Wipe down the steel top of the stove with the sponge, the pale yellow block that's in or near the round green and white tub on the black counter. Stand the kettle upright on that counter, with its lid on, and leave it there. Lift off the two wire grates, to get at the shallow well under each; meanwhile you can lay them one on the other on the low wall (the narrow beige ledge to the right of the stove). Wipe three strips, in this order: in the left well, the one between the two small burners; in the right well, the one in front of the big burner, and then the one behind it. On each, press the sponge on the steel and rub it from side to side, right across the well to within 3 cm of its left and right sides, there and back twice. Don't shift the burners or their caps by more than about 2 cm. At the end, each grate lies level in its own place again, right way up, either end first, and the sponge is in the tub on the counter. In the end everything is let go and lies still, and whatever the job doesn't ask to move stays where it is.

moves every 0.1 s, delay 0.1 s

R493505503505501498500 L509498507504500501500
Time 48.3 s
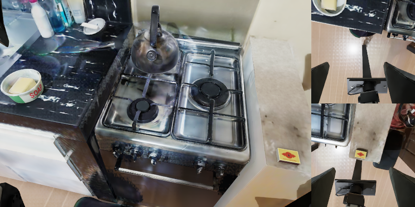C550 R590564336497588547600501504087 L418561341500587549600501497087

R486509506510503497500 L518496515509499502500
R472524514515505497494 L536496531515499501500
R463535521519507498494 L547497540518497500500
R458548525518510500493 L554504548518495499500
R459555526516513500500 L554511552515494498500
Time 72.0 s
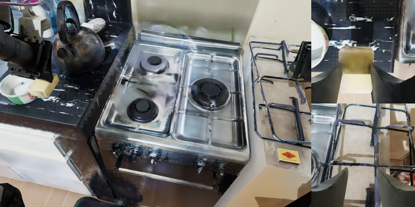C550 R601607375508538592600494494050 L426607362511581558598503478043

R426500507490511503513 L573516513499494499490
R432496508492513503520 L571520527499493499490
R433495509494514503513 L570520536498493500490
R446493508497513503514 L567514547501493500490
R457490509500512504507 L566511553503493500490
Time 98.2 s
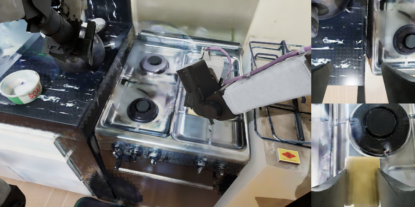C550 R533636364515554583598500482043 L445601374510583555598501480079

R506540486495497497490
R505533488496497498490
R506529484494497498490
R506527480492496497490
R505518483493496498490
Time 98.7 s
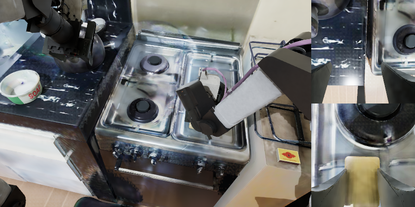C550 R535650362517557581598497482043 L445601374510583555598501480079

R504515484494496498490
R504515484494496498490
R504515484494496498490
R504514484494496498490
R504514484494496498490
R504514484494496498490
R504514484494496498490
R504514484494496498490
R504514485494496498490
R505513486494497498490
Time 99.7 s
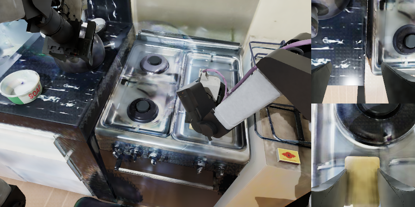C550 R535650362516557581598497482043 L445601374510583555598501480079

R505513486494497498490
R505513486494497498490
R490508490495496501490
R476504493497494504490
R464499499499494508490
R461498500500494509490
R450497501499493510490
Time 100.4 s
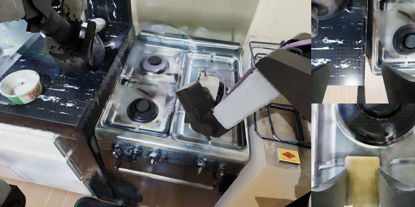C550 R532650362515556581599498483043 L445601374510583555598501480079

R444496502499494510490
R467498500499495508490
R494501496500497505490
R516504493499499502490
R528506490498500499490
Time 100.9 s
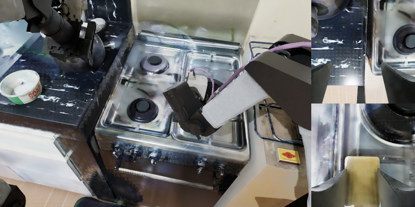C550 R525650363510556582599502486043 L445601374510583555598501480079

R541507488497501496490
R549509487496501493490
R554510485496502490490
R556511484495502489490
R555511483495502488490
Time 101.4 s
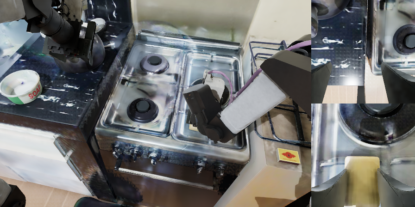C550 R536650361511555583599504484043 L445601374510583555598501480079

R556510481494502488490
R557510480494502488490
R555510479494503488490
R554510479493503489490
R554510478493503489490
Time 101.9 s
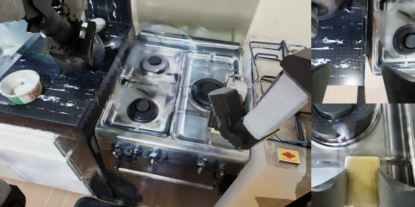C550 R555651358518555581598498480043 L445601374510583555598501480079

R552508478493503489490
R522507485494500491490
R494505492495497494490
R485505495496498495490
R474504498497498497490
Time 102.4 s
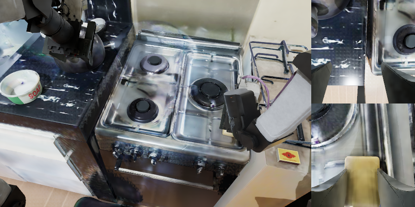C550 R562651356522555580597493478043 L445601374510583555598501480079

R461504502498496502490
R451503505499494506490
R440503507499492511490
R434502507499491514490
R434501507499491514490
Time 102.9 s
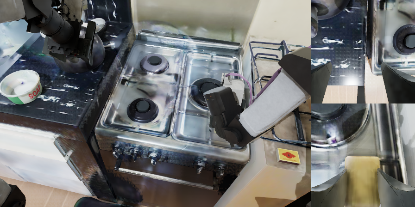C550 R552650359525555580597487478043 L445601374510583555598501480079

R434501506499492514490
R434500506499493514490
R436499506499493514490
R436498505499493514490
R436497505499494513490
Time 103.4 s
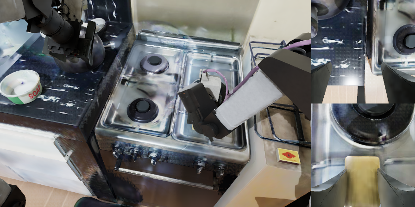C550 R535650362517556581598494483043 L445601374510583555598501480079

R438497504499494513490
R468500499500495510490
R499503495499497506490
R516505492499498503490
R528506489497499499490
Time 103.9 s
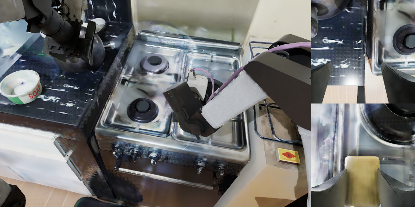C550 R525650363510556582599502486043 L445601374510583555598501480079

R541507487496500496490
R548509486496501493490
R552510485496502491490
R554511484495502489490
R555510483495502489490
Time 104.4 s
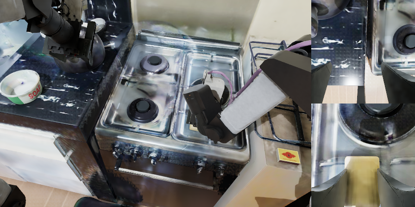C550 R538650361511555583599503484043 L445601374510583555598501480079

R556511481494503489490
R556511480494503489490
R554510480494503489490
R554510478493503489490
R556510477493503488490
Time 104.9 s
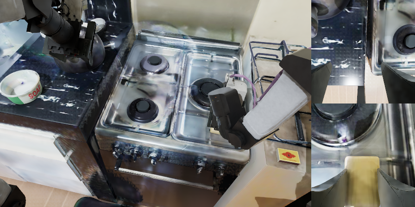C550 R554651358518555582598499480043 L445601374510583555598501480079

R552509478493502488490
R522507485493500491490
R494506492494497494490
R486505494495498495490
R474504498497497498490
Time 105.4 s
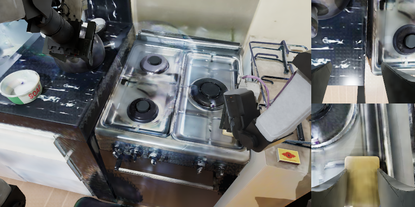C550 R562651357523555580597492478043 L445601374510583555598501480079

R461504501498496502490
R451503504499494505490
R440503506499492510490
R435502507499492513490
R434502507499492514490
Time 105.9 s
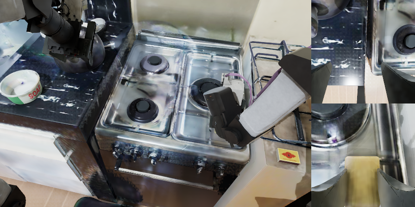C550 R554650358526555580597486478043 L445601374510583555598501480079

R434500507499492515490
R435500506499492514490
R436499506499493514490
R435498505499493514490
R437498504499493513490
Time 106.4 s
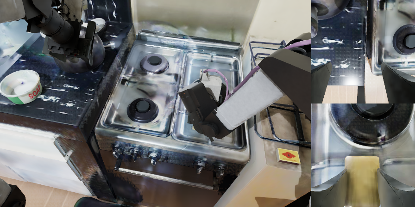C550 R534650362517556581598495483043 L445601374510583555598501480079

R442497503499494513490
R453498501499495511490
R474501499499497507490
R489503498499499503490
R493504498499499501490
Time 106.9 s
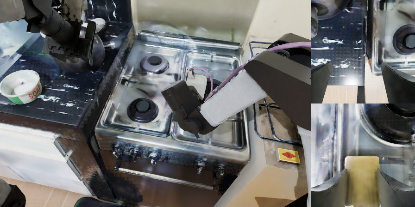C550 R525650363513557581599500485043 L445601374510583555598501480079

R496504497499499500490
R499505497499499499490
R501506496499499498490
R504507496499500498490
R507509496498500497490
R509509496498501496490
R508509495498501496490
R507509495498500496490
R507509495498500496490
R507509495498500496490
R507509495498500496490
R500500500500500500490
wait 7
R498479506502501500490
R496458512505502499490
R497441512506502500490
R498428513508501503490
R501419534510501505490
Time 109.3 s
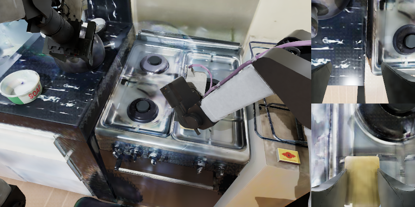C550 R527644361516560578599494485043 L445601374510583555598501480079

R507418552510500506490
R516446573507500504490
R521474582504498502490
R522491585501497500490
R524502581499495498490
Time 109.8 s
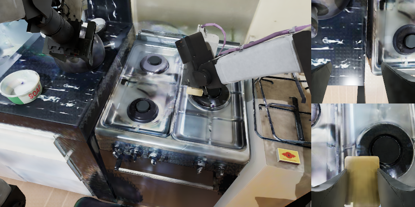C550 R534629385517556581598499480043 L445601374510583555598501480079

R522494582500494499490
R520485586503495500490
R519484585504495501490
R519488582504495501490
R512506561505496501490
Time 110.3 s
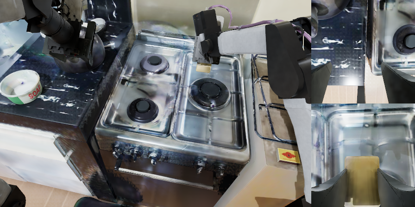C550 R547634422517560578598496481043 L445601374510583555598501480079

R505520543507496501490
R499532519503497500490
R496536506500497500490
R496528502500497500490
R497522502
